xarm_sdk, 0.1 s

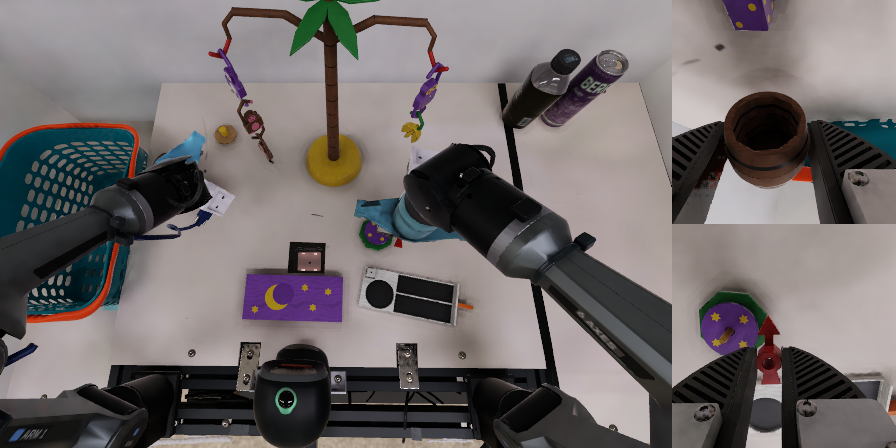R 271 -135 76, 7 -2 -100, -21 -98 1, 16. L 402 297 50, 45 51 -74, -84 52 -15, 52. Camera 140 -27 583, 28 1 -96, 1 -100 -1
right.set_servo_cartesian([270.8, -134.8, 76.3, 179.6, -4.0, -12.2])
right.set_gripper_position(141)
left.set_servo_cartesian([401.7, 296.7, 50.2, -168.5, 41.3, -114.1])
left.set_gripper_position(467)

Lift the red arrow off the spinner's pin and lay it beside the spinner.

right.set_servo_cartesian([267.8, -157.2, 53.4, 179.6, -4.4, 9.3])
right.set_gripper_position(97)
left.set_servo_cartesian([404.4, 295.9, 50.6, -167.8, 25.9, -108.2])
left.set_gripper_position(430)
